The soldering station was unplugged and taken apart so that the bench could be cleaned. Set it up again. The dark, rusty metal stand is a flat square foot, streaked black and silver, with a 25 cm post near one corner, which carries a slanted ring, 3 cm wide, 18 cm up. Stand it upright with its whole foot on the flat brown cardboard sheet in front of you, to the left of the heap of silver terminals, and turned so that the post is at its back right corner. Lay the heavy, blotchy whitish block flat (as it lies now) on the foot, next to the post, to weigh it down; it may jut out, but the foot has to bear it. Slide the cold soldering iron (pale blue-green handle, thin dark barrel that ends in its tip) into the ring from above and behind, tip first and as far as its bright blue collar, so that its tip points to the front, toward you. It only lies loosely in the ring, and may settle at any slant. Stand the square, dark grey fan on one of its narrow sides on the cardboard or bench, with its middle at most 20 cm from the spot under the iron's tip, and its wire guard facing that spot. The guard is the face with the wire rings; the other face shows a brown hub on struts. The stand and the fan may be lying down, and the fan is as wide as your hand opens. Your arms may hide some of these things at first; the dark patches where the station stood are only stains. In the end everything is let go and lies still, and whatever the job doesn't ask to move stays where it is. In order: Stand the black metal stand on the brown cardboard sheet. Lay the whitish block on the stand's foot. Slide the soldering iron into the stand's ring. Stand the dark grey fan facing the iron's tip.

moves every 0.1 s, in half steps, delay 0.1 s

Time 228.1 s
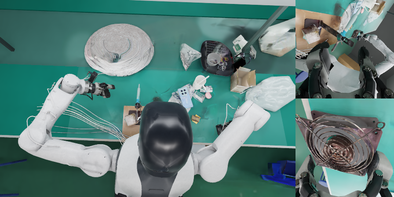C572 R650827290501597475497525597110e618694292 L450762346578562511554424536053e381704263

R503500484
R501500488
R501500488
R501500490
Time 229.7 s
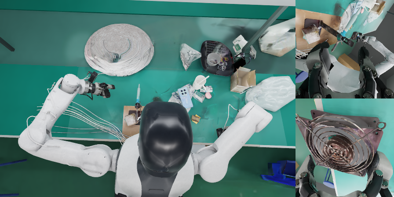C572 R650827282501596474501526596110e620694291 L450762346578562511554424536053e381704263

R498502476
R498500478
R498488496512502499500
R499476512524504498500
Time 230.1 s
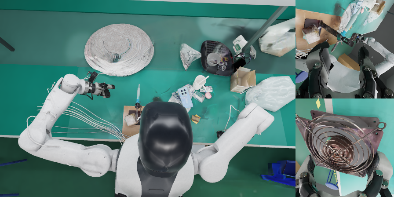C572 R650828278500596474503526596110e621693289 L450762346578562511554424536053e381704263

R499470512534502499500
R501470508538500501500
R499476490538502501500
R501482484540502498500
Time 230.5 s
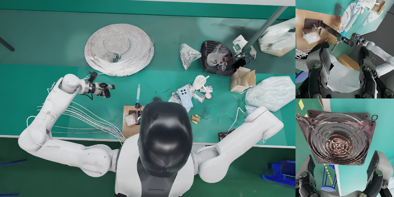C572 R650822278501600498503502600110e624685281 L450762346578562511554424536053e381704263

R497486470538502499500
R499488468536502501500
R499492468536502501500
R501494470538502499500
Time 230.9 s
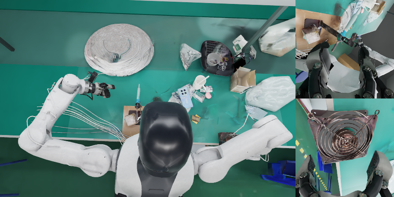C572 R650819273501597526503474596110e629684272 L450762346578562511554424536053e381704263

R502502472536502499500
R502508476534502499500
R503506488522502500500e529526445
R503510490516502501500e523520444
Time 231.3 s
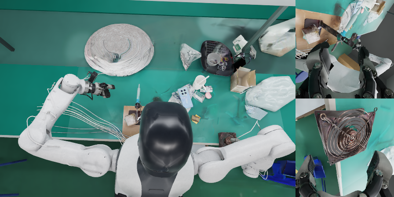C572 R649819268502588548503452588110e636691264 L450762346578562511554424536053e381704263

R507508507522500498500
R504510502520500498500
R504508500518500498500
R504506500512500499500e510514459
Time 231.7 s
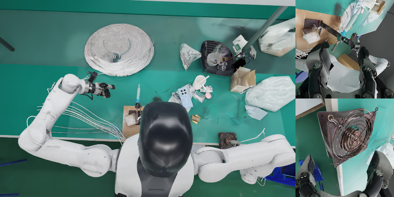C572 R649821265502581559503441581110e640697254 L450762346578562511554424536053e381704263

R504506504512500499500e510512451
R507504507518500498500
R505504508518502498500
R505502512510502499500
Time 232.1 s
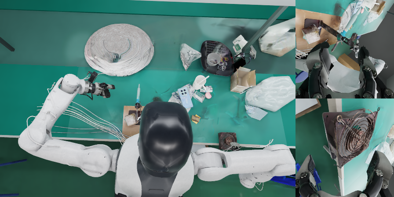C572 R649823263502576565503435576110e642700245 L450762346578562511554424536053e381704263

R505498514506500499500
R507496509
R505498508
R503498508
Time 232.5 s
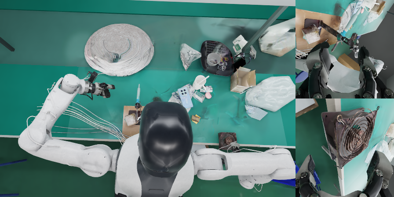C572 R649823264502574567503433574110e643701242 L450762346578562511554424536053e381704263

R503498508
R503498508
R503498506
hold
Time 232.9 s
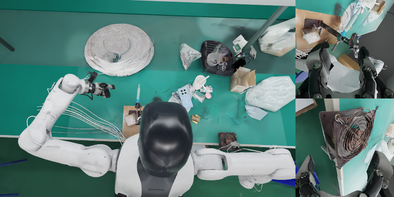C572 R649823265502574568503432574110e643701242 L450762346578562511554424536053e381704263

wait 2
R493510515
R489522529
R489530539
R496532543
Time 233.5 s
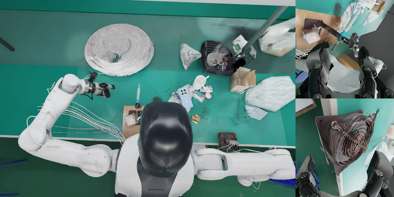C572 R648826268502574568503432574110e643703241 L450762346578562511554424536053e381704263

R499524536
R501518530
R502504518
R501490514
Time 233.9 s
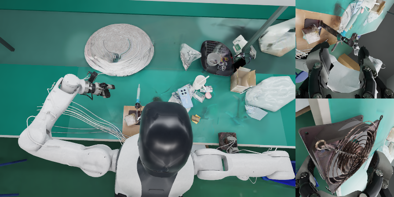C572 R648831275502573568503432573110e643706240 L450762346578562511554424536053e381704263

R500476504500500500488e497476490
R500468502502500500488e495468488
R500462502502502500480
R500460502500500500486
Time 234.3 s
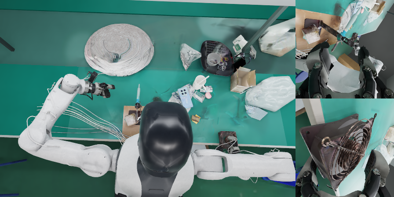C572 R648826275502574568503432573098e643702239 L450762346578562511554424536053e381704263

R500458504500500500480
R503458506500500498486
R501460512500500500480
R500462518500500500486e488462481
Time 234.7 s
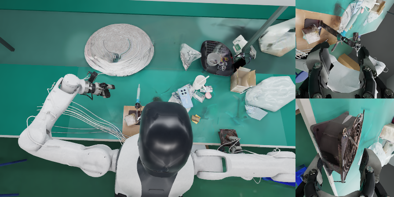C572 R648818276502574568504432574074e641694239 L450762346578562511554424536053e381704263

R500468520502500500484e488468477
R502470522504500500490
R501484512502500500460
R500494504500500500460
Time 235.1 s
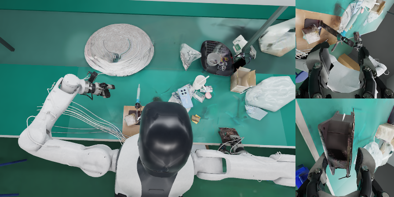C572 R648813279502573568503432573052e639689237 L450762346578562511554424536053e381704263

R500498500500500500460
R500498502500500500460
R500498500500500500460
R500486502496500500490
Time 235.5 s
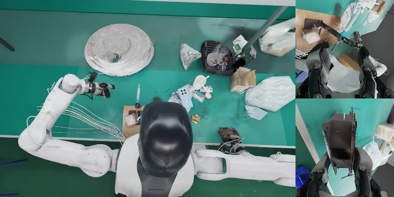C572 R648813280502573568503432573047e639687237 L450762346578562511554424536053e381704263

R500476504492500499490
R501460512486500499490
R501452512480500500490
R503464512490498499490
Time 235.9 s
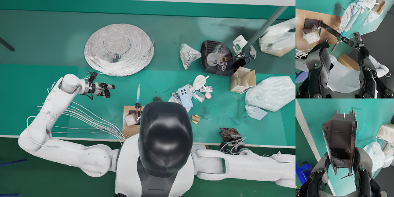C572 R648808280502580560504440580047e636681237 L450762346578562511554424536053e381704263

R503486508
hold
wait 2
R485482507498492496490
R470466519495482494490
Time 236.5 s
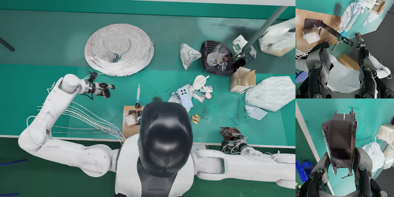C572 R648804281502581558502442581047e632675238 L450762346578562511554424536053e381704263

R449442537493468491490
R436426544491458487490
R420416551491452485490
R414418554491448485490
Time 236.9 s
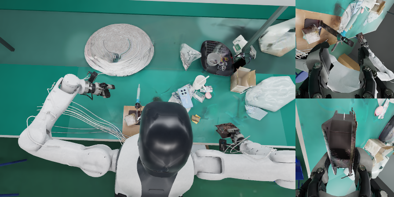C572 R637792288494585552478448582047e623664240 L450762346578562511554424536053e381704263

R404426555488442483490
R400436553488440481490e414444528
R390454552488436481490
R386468548486434479490
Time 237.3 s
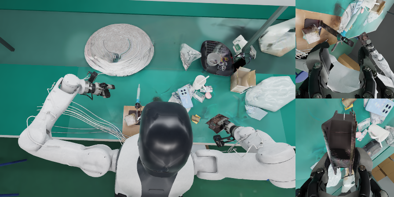C572 R617779299486590540441459569047e607651244 L450762346578562511554424536053e381704263

R378482547486432479490
R378494545486432479490
R373500537484434481490
R375502535486438481490
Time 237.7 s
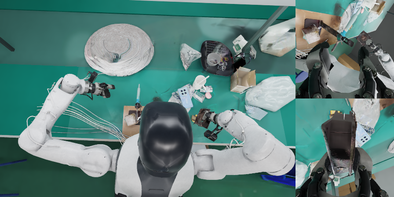C572 R593775307484596523410476537047e595647253 L450762346578562511554424536053e381704263

R374502533488440483490
R372502527488442483490
R372502523489448485490
R369502522491450485490
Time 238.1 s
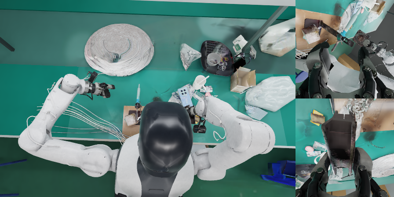C572 R567776313490599508401490498047e582647265 L450762346578562511554424536053e381704263

R371516516493456487490
R373528511493462489490
R382550500493470491490
R385564498495478494490
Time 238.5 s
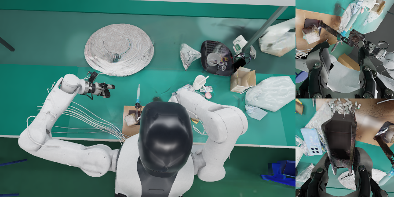C572 R542780315498600500405498470047e566652276 L450762346578562511554424536053e381704263

R395578489496486496490e453566577
R401584489498490498490e465576579
R416578483496494500490
R434568484496496500490
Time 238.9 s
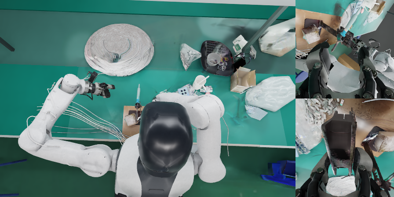C572 R521795314501600498408500461047e555664290 L450762346578562511554424536053e381704263

R465560495e496562549
R484556499e517560551
R494540497
R498524496
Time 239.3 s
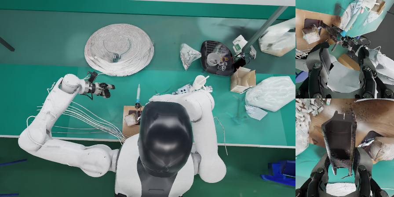C572 R515806313501600497409500460047e553676299 L450762346578562511554424536053e381704263

R502516504e526526524
R503514506e535530527
R496506500
R500500500
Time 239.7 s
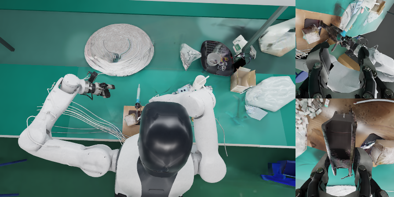C572 R515809312501600497409500460047e556680302 L450762346578562511554424536053e381704263

R500500500
hold
hold
hold
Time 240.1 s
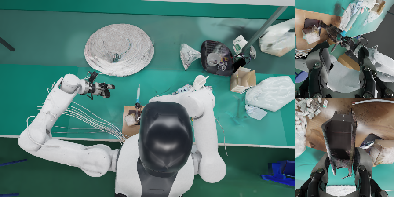C572 R514809312501600497408499460047e555680302 L450762346578562511554424536053e381704263

R500500502500500500534
R500500502500500500534
R500500500500500500529
R502500500498500500510
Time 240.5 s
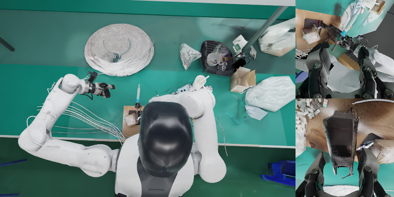C572 R514809312501600497408499460070e555680302 L450762346578562511554424536053e381704263

hold
hold
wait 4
R500480500
R500458502
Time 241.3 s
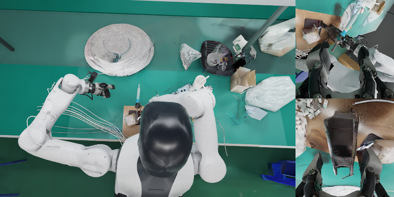C572 R515808312501600496408499460079e556679301 L450762346578562511554424536053e381704263

R496430504
R498416504e540452476
R525416506e558448473
R550424502
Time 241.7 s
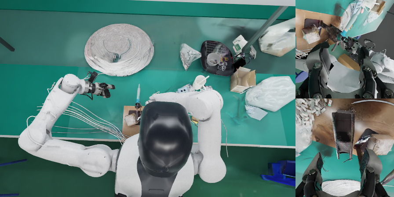C572 R515797312501600496408499460079e560672298 L450762346578562511554424536053e381704263

R574442499
R584458501
R570472500
R550480500
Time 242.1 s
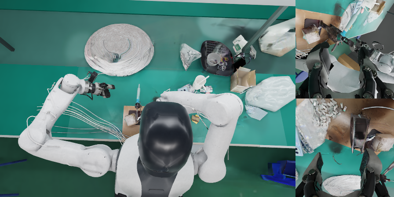C572 R529785312500600496409499460079e574662291 L450762346578562511554424536053e381704263

R524488500
R508494499
hold
hold
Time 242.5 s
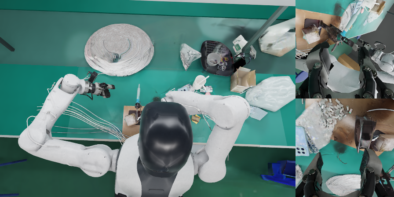C572 R534783312501600496408499460079e578660288 L450762346578562511554424536053e381704263

hold
hold
hold
hold
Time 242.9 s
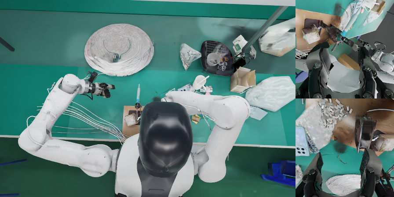C572 R534783312501600496408499460079e578660288 L450762346578562511554424536053e381704263

hold
hold
hold
hold
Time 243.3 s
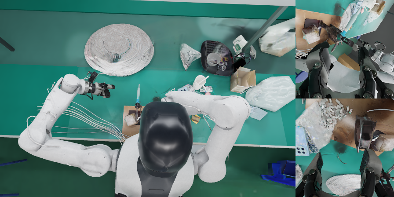C572 R534783312501600496408499460079e578660288 L450762346578562511554424536053e381704263

hold
hold
hold
hold
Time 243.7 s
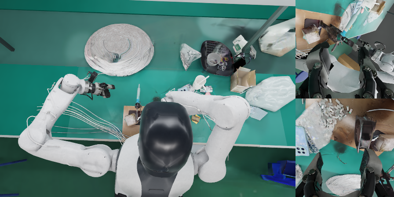C572 R534783312501600496408499460079e578660288 L450762346578562511554424536053e381704263

done
